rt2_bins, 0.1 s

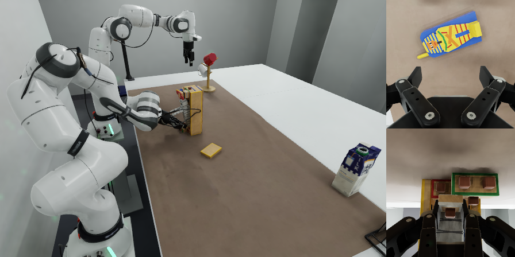R 417 54 51, 83 8 -55, -11 99 -1, 31. L 619 572 239, -1 0 -100, 7 -100 0, 87. Camera 146 -903 647, 28 80 -53, 95 -33 0

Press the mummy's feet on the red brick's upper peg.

0 128 128 128 132 130 126 255 128 128 128 128 128 128 3
